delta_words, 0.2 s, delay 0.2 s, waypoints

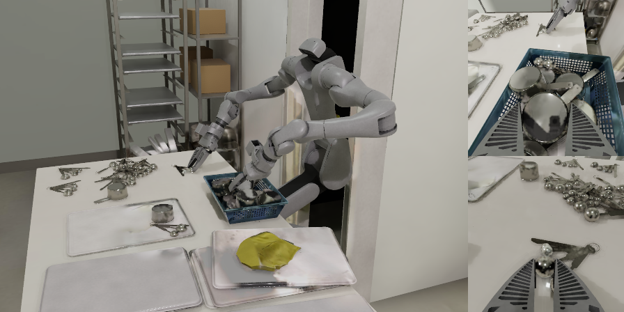R -200 809 2057, -53 77 -36, -57 0 82, 35. L 31 733 1655, -39 75 53, 85 7 52, 90. Camera 830, 0 34 94, 100 0 0

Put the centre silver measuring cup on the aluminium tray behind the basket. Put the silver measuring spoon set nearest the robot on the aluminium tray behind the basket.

R up 26 tipaway 3 tipleft 5 close 35 L up 45 near 5 ccw 1 close 41
